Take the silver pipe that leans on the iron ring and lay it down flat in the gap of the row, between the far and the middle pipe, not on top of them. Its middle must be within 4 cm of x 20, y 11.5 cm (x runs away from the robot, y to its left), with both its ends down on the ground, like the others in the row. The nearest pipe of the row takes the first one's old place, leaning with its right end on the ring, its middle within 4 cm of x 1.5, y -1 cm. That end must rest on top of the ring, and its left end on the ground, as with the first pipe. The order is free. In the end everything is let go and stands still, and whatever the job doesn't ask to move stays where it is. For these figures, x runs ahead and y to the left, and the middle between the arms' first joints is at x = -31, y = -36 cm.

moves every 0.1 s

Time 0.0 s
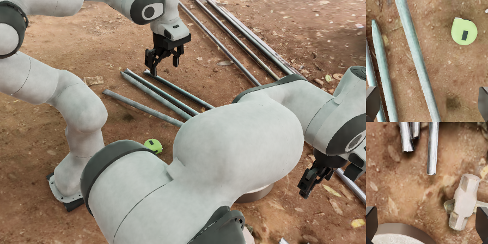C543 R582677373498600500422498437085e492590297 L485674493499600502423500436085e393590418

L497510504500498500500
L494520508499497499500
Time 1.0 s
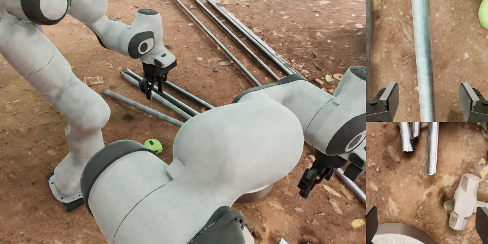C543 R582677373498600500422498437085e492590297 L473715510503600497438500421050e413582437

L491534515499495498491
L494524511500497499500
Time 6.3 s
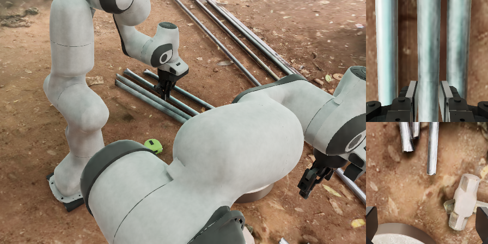C543 R582677373498600500422498437085e492590297 L482736534495600502437499422024e443589467

L485507474501499500516
L489505481500499500507
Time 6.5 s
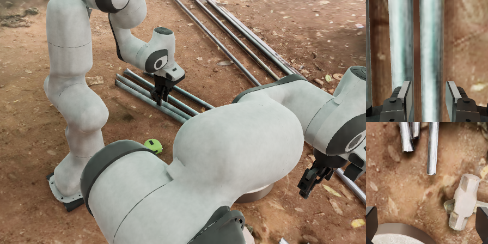C543 R582677373498600500422498437085e492590297 L479737529495600502438499422030e441588465

L496502493500499500505
hold
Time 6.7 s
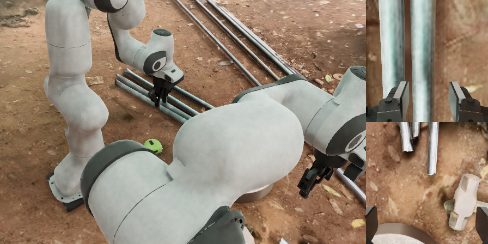C543 R582677373498600500422498437085e492590297 L478738527495600502438499421036e440588464

hold
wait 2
L501506500500501499500
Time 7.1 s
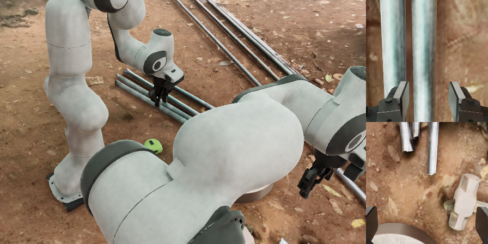C543 R582677373498600500422498437085e492590297 L478738527496600502438499421036e441588465

L501512499
L501516499
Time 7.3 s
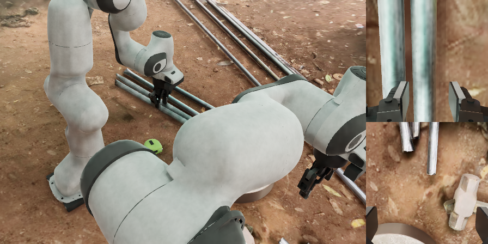C543 R582677373498600500422498437085e492590297 L478741527496600502438499422036e442589466

L500514500
L500508501
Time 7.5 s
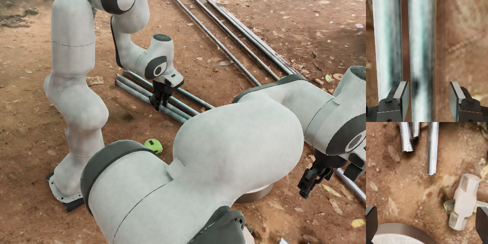C543 R582677373498600500422498437085e492590297 L478743527496600503438499422036e444590468

L500506501
L500506499
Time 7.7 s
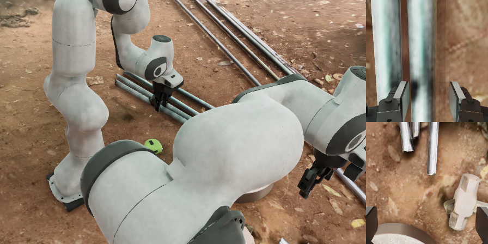C543 R582677373498600500422498437085e492590297 L478744527496600503438499422036e445590468

L499507498
L498507498
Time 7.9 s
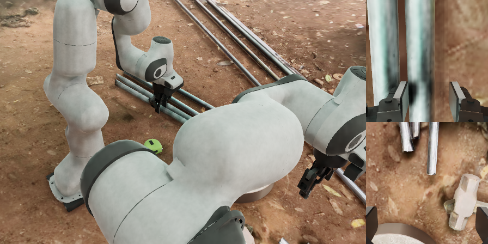C543 R582677373498600500422498437085e492590297 L478745527496600503438499422036e446591469

L498506498
L499504499
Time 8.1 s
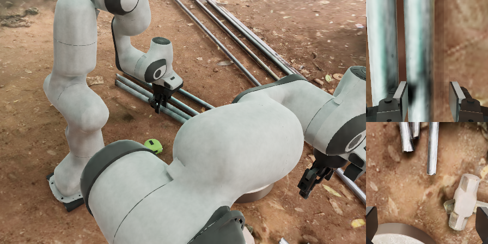C543 R582677373498600500422498437085e492590297 L478746526496600503438500422036e446591469

L499504499
L499504499
L499504499
L499504499
L499504499
L499504499
L499504499
L499504499
L499504499
L499504499
L499504499
L499504499
L498504497
L497504496
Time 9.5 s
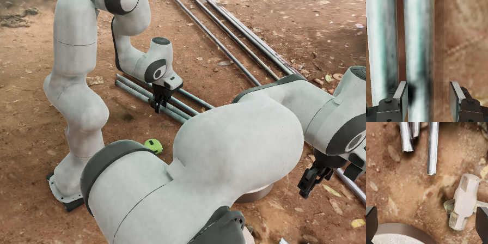C543 R582677373498600500422498437085e492590297 L477746526496600503438500422036e446591469

L496504495
L497502497
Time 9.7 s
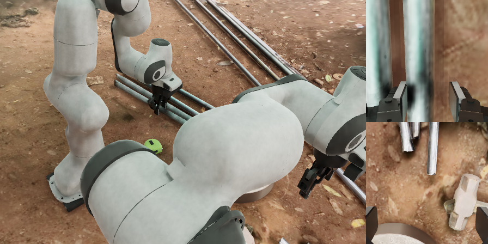C543 R582677373498600500422498437085e492590297 L477747525496600503438500422036e446591470

L500501499500501500464
L500500500500501500464
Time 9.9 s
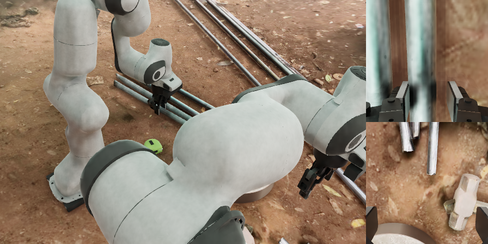C543 R582677373498600500422498437085e492590297 L477747526496600503437500422027e446591470

L500500500500500500467
L499501499500500500478
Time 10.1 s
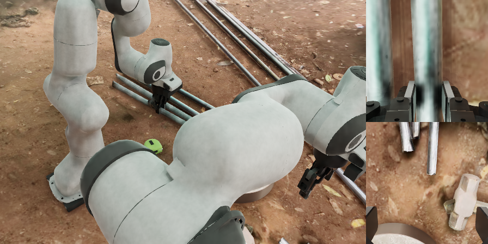C543 R582677373498600500422498437085e492590297 L477747526496600503438500422021e446591470

L499501499500500500479
L499501499500501500479
L498491500500501500479
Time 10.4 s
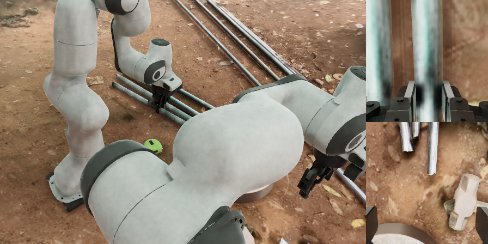C543 R582677373498600500422498437085e492590297 L477746526496600503438500422021e446591469

L496481502
L497467507
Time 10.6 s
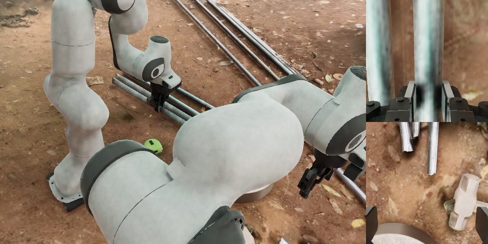C543 R582677373498600500422498437085e492590297 L476742526496600503437500422021e442589467

L500461511
L511472523
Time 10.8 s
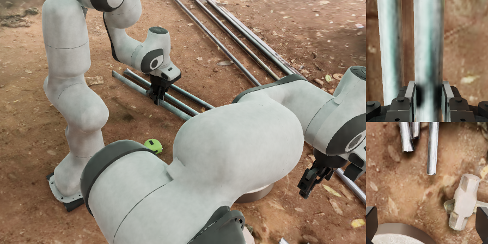C543 R582677373498600500422498437085e492590297 L476735529497600503437500422020e438587463

L521486532500501500490
L528498539
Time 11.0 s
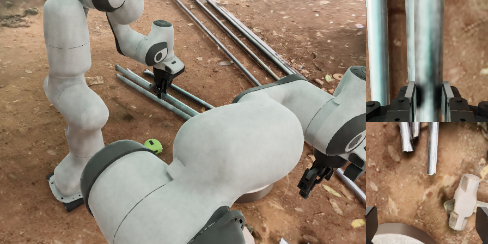C543 R582677373498600500422498437085e492590297 L480733536496600503436500423020e440588465

L529500538500501500490
L526501537
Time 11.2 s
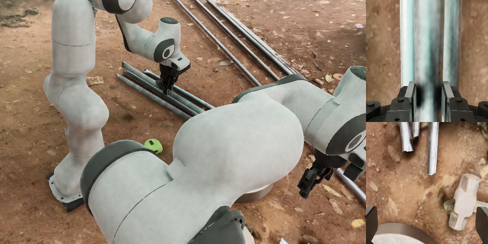C543 R582677373498600500422498437085e492590297 L486733543496600504435500424020e445591469

L525503536499501500490
L519507528
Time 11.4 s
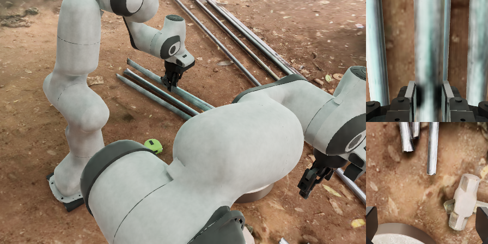C543 R582677373498600500422498437085e492590297 L490735550496600503435500424020e449594473

L514506522
L506501510
